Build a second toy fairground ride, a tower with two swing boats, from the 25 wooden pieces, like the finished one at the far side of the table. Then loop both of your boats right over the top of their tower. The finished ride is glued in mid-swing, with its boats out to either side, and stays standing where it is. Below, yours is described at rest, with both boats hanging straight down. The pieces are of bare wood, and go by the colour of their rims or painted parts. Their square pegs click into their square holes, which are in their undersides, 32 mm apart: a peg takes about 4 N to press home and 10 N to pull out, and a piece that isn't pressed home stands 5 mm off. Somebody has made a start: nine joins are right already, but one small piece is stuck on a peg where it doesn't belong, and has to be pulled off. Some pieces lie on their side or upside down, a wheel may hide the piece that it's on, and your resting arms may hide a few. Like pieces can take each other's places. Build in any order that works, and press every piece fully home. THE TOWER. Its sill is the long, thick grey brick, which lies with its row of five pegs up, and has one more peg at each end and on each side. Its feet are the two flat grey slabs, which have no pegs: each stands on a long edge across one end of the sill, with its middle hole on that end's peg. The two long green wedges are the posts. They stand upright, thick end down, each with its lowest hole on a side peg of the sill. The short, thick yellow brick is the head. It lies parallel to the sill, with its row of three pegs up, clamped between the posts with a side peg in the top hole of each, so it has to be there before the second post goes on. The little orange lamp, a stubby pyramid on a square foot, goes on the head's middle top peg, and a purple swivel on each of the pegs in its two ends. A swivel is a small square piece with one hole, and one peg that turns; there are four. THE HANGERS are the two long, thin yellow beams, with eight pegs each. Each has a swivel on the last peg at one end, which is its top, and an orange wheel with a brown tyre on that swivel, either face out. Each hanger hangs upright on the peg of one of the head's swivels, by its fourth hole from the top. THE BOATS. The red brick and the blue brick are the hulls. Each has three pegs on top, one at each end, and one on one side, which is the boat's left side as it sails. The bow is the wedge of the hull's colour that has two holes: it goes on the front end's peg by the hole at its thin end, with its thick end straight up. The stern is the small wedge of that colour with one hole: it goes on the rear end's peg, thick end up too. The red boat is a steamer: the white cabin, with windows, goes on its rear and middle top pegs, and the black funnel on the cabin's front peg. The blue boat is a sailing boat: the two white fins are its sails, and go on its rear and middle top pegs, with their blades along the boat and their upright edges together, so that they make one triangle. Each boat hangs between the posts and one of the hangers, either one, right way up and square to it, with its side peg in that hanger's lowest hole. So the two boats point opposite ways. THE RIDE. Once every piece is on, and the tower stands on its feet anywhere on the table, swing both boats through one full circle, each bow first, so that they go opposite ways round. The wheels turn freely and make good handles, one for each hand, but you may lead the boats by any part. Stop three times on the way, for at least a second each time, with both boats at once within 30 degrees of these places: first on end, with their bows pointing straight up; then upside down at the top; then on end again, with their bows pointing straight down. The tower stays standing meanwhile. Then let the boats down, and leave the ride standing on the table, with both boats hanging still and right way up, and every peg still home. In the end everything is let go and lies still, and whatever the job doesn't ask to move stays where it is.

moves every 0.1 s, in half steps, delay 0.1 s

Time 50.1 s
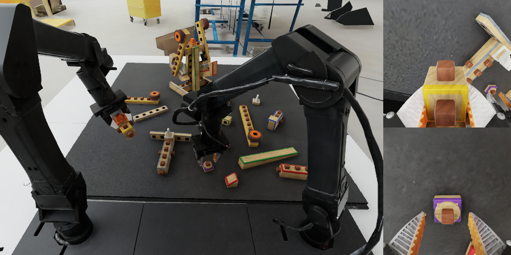C539 R514630365503600502595497531046 L446603379531595504578472556031

R499524502
R499520504
R497518503
R499518504
R499514502
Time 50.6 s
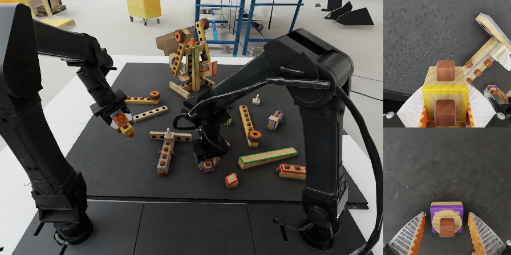C539 R514634365503600501595497531046 L446603379531595504578472556031

R499510504
R499508502
R499508502
R500506500
hold
